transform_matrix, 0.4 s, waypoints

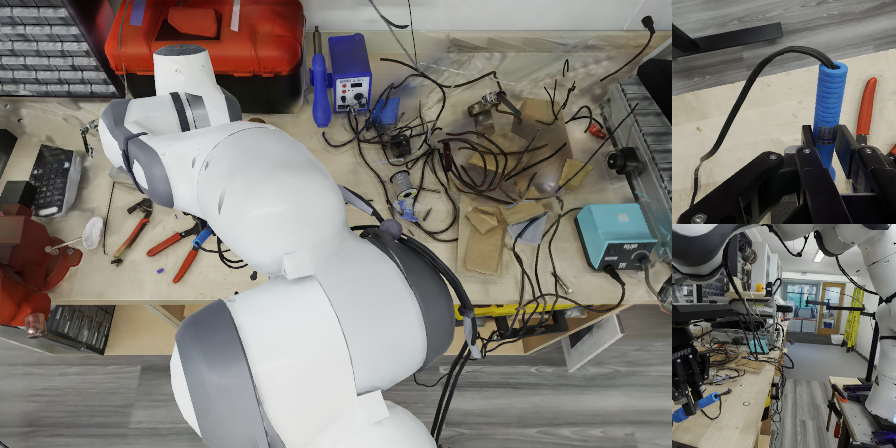R 529 273 178, -35 8 -93, 22 97 0, 21. Camera 151 28 936, 45 0 -89, 0 -100 0
matrix: -0.908 0.224 -0.354 0.529 0.210 0.975 0.078 0.273 0.362 -0.003 -0.932 0.178; gripper: 0.021

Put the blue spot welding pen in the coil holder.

matrix: -0.906 0.223 -0.360 0.533 0.209 0.975 0.078 0.275 0.369 -0.005 -0.930 0.176; gripper: 0.000
